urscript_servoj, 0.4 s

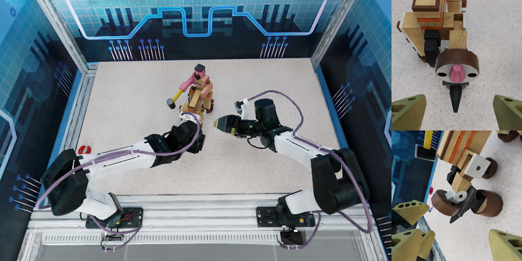R joints 18 81 38 8 -45 37, 299 -82 147, 32 86 -40, 27 -49 -83, 64. L joints -57 83 53 -18 -25 -26, 271 27 140, 68 -26 -68, -35 -94 1, 64. Camera -165 -2 933, 49 1 -87, -1 -100 -2
servoj([0.3073, 1.4081, 0.6593, 0.1381, -0.7834, 0.6536]) # right
rq_move(79) # right
servoj([-0.9956, 1.4545, 0.9199, -0.3089, -0.4355, -0.4546]) # left
rq_move(81) # left

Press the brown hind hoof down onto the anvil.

servoj([-0.9805, 1.4766, 0.9284, -0.2787, -0.4275, -0.4396]) # left
rq_move(193) # left
